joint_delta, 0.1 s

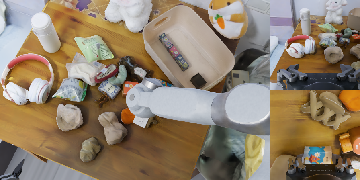R joints -158 -84 74 77 -12 -21 -50, 580 -94 14, 45 -21 -87, 42 91 0, 67. L joints 128 -72 -75 -136 -28 31 30, 302 347 188, 79 -20 -58, -24 -97 0, 102. Camera 148 -17 1156, 35 2 -94, 5 -100 0

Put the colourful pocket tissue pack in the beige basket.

R502499501501501499499460
